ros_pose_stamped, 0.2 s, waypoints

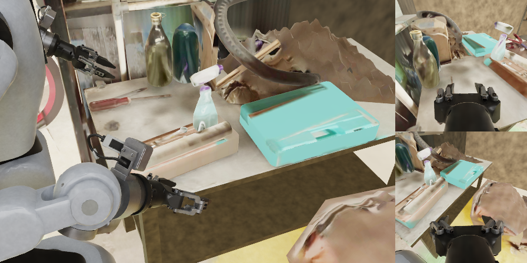R 315 -283 169, 71 34 -62, 49 -87 9, 90. L 298 287 148, 81 -24 -53, -29 -96 -1, 58. Camera 85 -838 807, 31 72 -62, 92 -40 0
right_pose: {position: {x: 0.3145, y: -0.2829, z: 0.1695}, orientation: {x: -0.865, y: -0.246, z: -0.432, w: 0.073}}
right_gripper: {position: 0.0898}
left_pose: {position: {x: 0.2976, y: 0.2868, z: 0.1481}, orientation: {x: 0.866, y: -0.130, z: 0.478, w: 0.068}}
left_gripper: {position: 0.0576}

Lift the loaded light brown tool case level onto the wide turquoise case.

right_pose: {position: {x: 0.3283, y: -0.2366, z: 0.1664}, orientation: {x: -0.838, y: -0.381, z: -0.383, w: 0.079}}
left_pose: {position: {x: 0.2952, y: 0.2373, z: 0.1203}, orientation: {x: 0.851, y: -0.149, z: 0.496, w: 0.090}}
left_gripper: {position: 0.0344}
